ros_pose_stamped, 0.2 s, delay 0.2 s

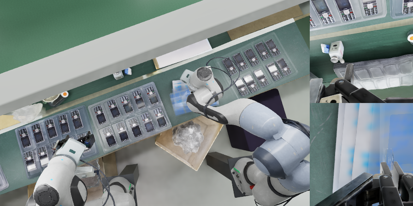R 534 -130 53, 1 0 -100, -100 -10 -1, 9. L 343 454 392, 47 2 -88, -3 100 0, 88. Camera 319 131 1272, 13 -2 -99, -14 -99 0
right_pose: {position: {x: 0.5339, y: -0.1297, z: 0.0528}, orientation: {x: -0.740, y: 0.673, z: -0.004, w: 0.001}}
right_gripper: {position: 0.0088}
left_pose: {position: {x: 0.3432, y: 0.4541, z: 0.3925}, orientation: {x: -0.015, y: 0.970, z: 0.005, w: 0.244}}
left_gripper: {position: 0.0880}

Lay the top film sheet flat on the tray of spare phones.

right_pose: {position: {x: 0.5302, y: -0.1311, z: 0.1571}, orientation: {x: -0.739, y: 0.673, z: -0.002, w: -0.002}}
right_gripper: {position: 0.0000}
left_pose: {position: {x: 0.3432, y: 0.4542, z: 0.3925}, orientation: {x: -0.015, y: 0.970, z: 0.005, w: 0.244}}
